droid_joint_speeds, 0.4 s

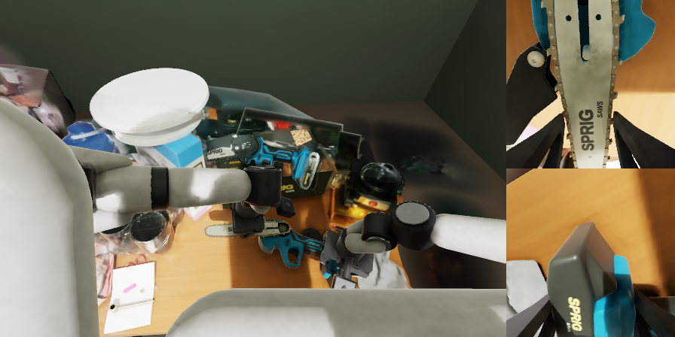R joints -25 66 -66 -124 -60 -10 -64, 317 -148 52, 0 0 -100, 38 92 0, 56. L joints -46 32 -79 -111 -9 80 -48, 397 85 99, 3 14 -99, -99 -12 -4, 42. Torso joints 640. Base. Camera 63 61 655, 70 0 -72, 0 -100 0

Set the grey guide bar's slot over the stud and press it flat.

[0.00, 0.00, 0.00, 0.00, 0.00, 0.00, 0.00, 0.48, -0.08, -0.03, -0.02, 0.02, 0.15, -0.01, 0.08, 0.66, 0.000, 0.000, 0.000, 0.000]
